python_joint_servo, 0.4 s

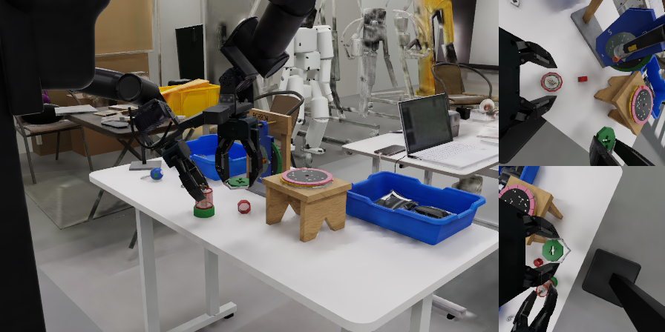R joints -81 -43 118 -101 50 -37 47, 311 -181 143, 0 -1 -100, -39 92 -1, 66. L joints -19 28 -61 -99 43 48 20, 331 -7 58, 36 -36 -86, -70 -72 1, 72. Camera -436 -1059 540, 64 71 -30, 75 -67 -1
right.servo_j([-1.413, -0.744, 2.062, -1.762, 0.875, -0.638, 0.819])
right.gripper.move(0.066)
left.servo_j([-0.329, 0.497, -1.070, -1.722, 0.753, 0.844, 0.353])
left.gripper.move(0.072)

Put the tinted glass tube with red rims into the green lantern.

right.gripper.move(0.024)
left.servo_j([-0.331, 0.492, -1.066, -1.728, 0.761, 0.857, 0.363])
left.gripper.move(0.076)
